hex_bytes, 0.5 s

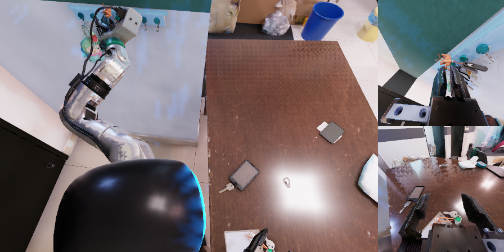R 239 600 -51, 66 14 73, 72 15 -68, 71. L -252 359 558, -33 -8 94, 54 80 26, 10. Camera 711, 0 89 46, 100 0 0

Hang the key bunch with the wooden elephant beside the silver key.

8008008008008008000007EB82680E7F07F67FAF5F
